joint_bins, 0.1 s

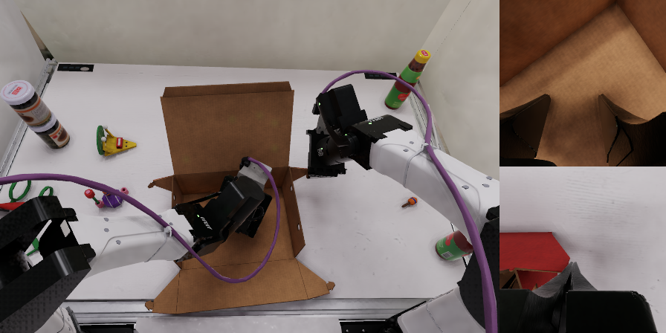R joints 20 96 69 -37 0 21, 346 -166 87, 42 15 -90, 2 -99 -15, 0. L joints -55 103 51 7 -18 -17, 280 -15 21, 64 -37 -68, -50 -86 0, 57. Camera -1 5 702, 51 -4 -86, -2 -100 4

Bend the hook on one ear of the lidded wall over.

127 128 127 129 128 127 0 128 128 128 128 128 128 164
